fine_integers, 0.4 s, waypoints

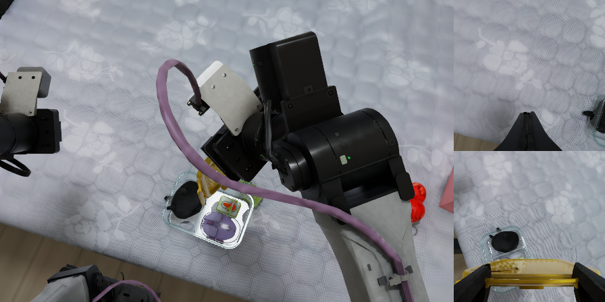R 287 36 358, 29 55 -79, 91 -41 4, 63. L 249 340 269, 47 10 -88, 27 -96 3, 0. Camera 81 -24 806, 37 11 -92, 28 -96 0
28682,3583,35813,-22587,-14837,-8146,6282,24921,34016,26921,-29758,-4168,-7733,0

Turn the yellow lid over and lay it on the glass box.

28179,10940,36434,-20205,-14952,-9349,6018,24920,34008,26950,-29743,-4163,-7723,0
